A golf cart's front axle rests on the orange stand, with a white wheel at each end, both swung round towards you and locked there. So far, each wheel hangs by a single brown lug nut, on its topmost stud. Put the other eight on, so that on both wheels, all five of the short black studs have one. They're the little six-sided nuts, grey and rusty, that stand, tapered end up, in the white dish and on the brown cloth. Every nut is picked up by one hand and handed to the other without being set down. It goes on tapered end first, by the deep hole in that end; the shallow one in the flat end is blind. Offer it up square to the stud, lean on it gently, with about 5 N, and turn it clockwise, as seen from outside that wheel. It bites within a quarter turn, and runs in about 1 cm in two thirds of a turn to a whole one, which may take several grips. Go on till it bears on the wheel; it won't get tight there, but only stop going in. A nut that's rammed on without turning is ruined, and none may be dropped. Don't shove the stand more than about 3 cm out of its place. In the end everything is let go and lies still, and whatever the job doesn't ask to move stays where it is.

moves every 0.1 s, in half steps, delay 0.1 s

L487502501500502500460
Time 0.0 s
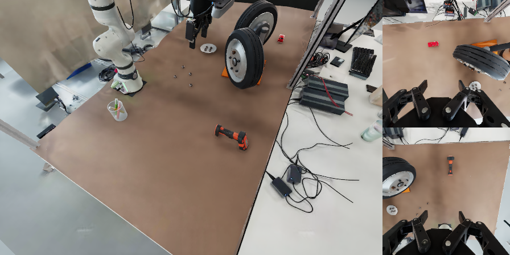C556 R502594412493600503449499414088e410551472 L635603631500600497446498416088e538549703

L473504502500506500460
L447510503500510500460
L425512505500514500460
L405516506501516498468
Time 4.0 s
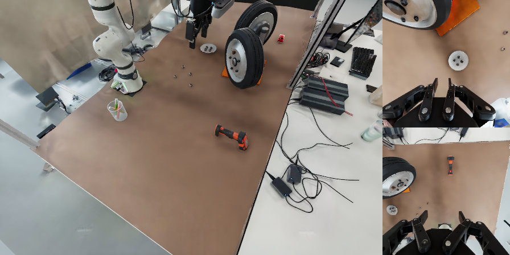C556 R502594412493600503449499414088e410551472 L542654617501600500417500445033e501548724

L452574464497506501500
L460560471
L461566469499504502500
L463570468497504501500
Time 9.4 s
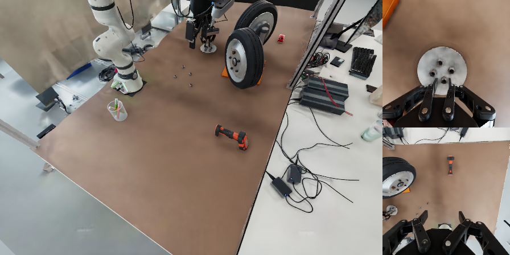C556 R502594412493600503449499414088e410551472 L527711604499600500404499471033e534557678

L497508497
L496508499
L496508499
L496508499
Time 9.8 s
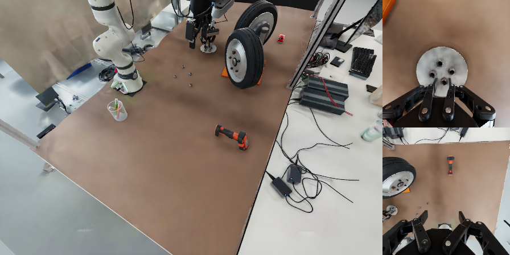C556 R502594412493600503449499414088e410551472 L527712604499600500404499471033e535557677

L496508499
L496508499
L496508499
L496508499
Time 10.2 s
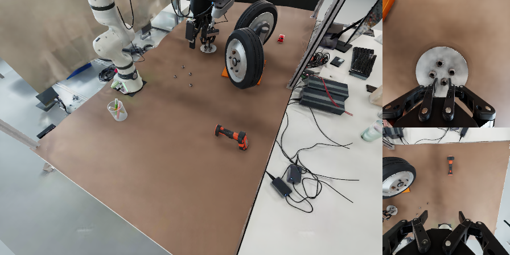C556 R502594412493600503449499414088e410551472 L527713604500600500404500471033e535558677

L496508499
L496508500
L496508500
L496508500
L496508500
L496508500
L496508500
L496498500
L496488500
L496488500
L496488500
L495490502
L495490502
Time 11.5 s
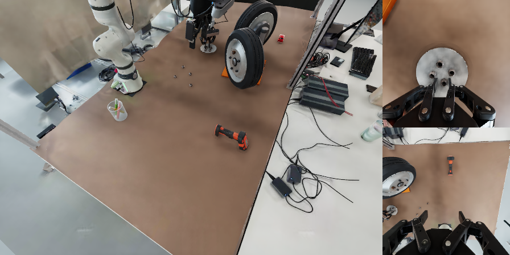C556 R502594412493600503449499414088e410551472 L527713603500600499404500471033e535558677

L496490505
L500490504
L502492505
L503496508
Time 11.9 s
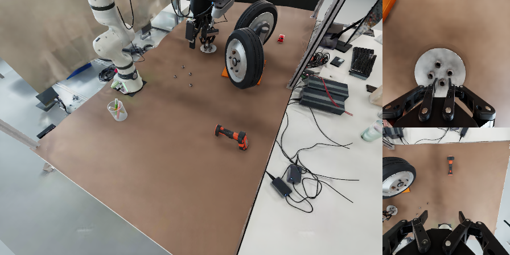C556 R502594412493600503449499414088e410551472 L526712603499600499404499471033e535557677

L503498510
L503500510
L501502509
L500502506
